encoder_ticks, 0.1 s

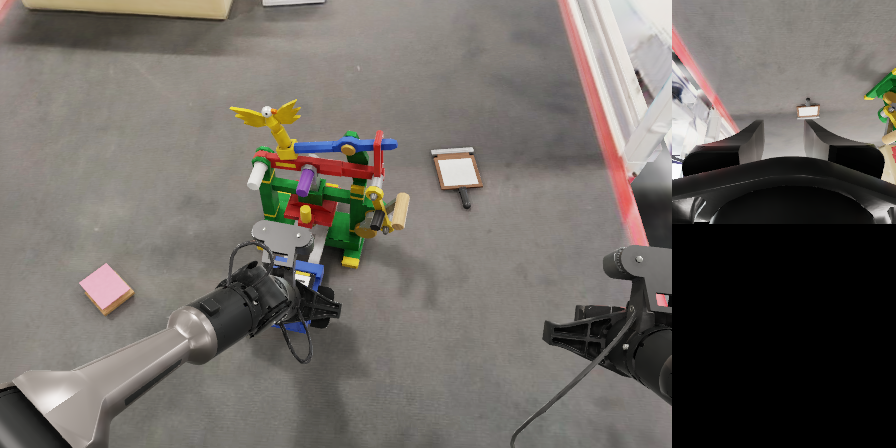R joints -2 60 -52 0 48 0, 278 -314 231, 61 -1 -79, 4 100 1, 33. L joints -39 113 -77 17 37 -39, 380 47 65, 44 -9 -90, 20 98 0, 84. Camera 22 -23 795, 56 0 -83, 1 -100 0
2025,2729,1457,2043,2594,2053,33,1604,3339,1178,2246,2473,1600,84

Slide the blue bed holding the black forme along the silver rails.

2025,2729,1457,2043,2594,2053,34,1609,3285,1171,2231,2535,1636,58
